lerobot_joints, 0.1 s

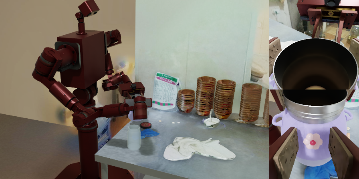R joints 147 -82 -87 -50 70 124 -87, 413 -160 199, -34 81 -47, 92 39 1, 29. L joints 69 103 -27 -95 13 39 -25, 393 -108 222, 61 -77 -18, -79 -62 0, 67. Camera 955 -1677 881, -32 88 -34, 94 34 0
{"right_j1.pos": 146.8, "right_j2.pos": -82.4, "right_j3.pos": -87.5, "right_j4.pos": -50.4, "right_j5.pos": 69.6, "right_j6.pos": 123.8, "right_j7.pos": -87.3, "right_grip.pos": 39, "left_j1.pos": 69.3, "left_j2.pos": 103.3, "left_j3.pos": -26.9, "left_j4.pos": -94.8, "left_j5.pos": 13.4, "left_j6.pos": 39.5, "left_j7.pos": -24.9, "left_grip.pos": 91}

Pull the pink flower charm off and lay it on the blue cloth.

{"right_j1.pos": 146.4, "right_j2.pos": -82.6, "right_j3.pos": -87.5, "right_j4.pos": -50.7, "right_j5.pos": 69.5, "right_j6.pos": 123.4, "right_j7.pos": -87.2, "right_grip.pos": 31, "left_j1.pos": 69.3, "left_j2.pos": 103.3, "left_j3.pos": -26.9, "left_j4.pos": -94.8, "left_j5.pos": 13.4, "left_j6.pos": 39.5, "left_j7.pos": -24.9, "left_grip.pos": 35}
